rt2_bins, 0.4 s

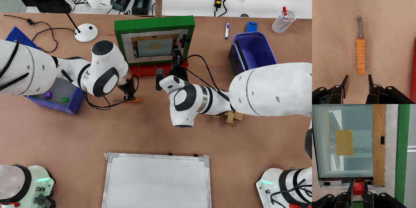R 542 -79 234, 100 7 -1, 1 0 100, 22. L 391 110 88, 0 -18 -98, 100 1 0, 38. Camera 0 2 927, 38 0 -93, 1 -100 1

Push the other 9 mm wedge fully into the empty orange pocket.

0 128 128 128 128 128 128 255 128 128 128 128 128 128 147
